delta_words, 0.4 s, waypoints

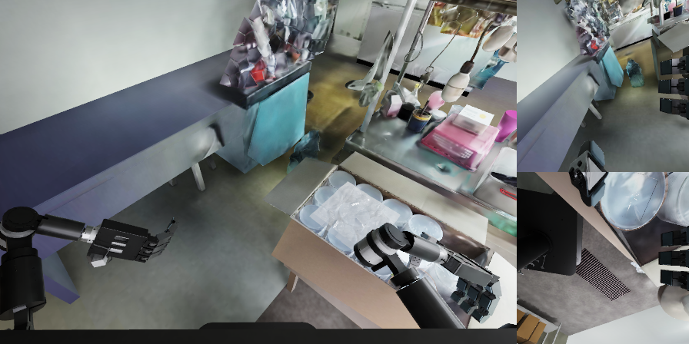R 499 755 249, -42 81 -41, -78 -9 62, 114, tips -110 -42 144, -163 -175 130, -135 -194 130, -108 -213 122. L -410 731 436, -30 34 89, 95 2 31, 114, tips -111 41 144, -161 175 129, -136 196 130, -109 215 121. Base. Camera 878, 0 72 69, 100 0 0

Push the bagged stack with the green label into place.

R right 1 down 19 away 10 cw 5 tipleft 3 close 1t500500500i500500500m500500500r500500500 L right 0 tipaway 0m500500500r500499500 B500500500
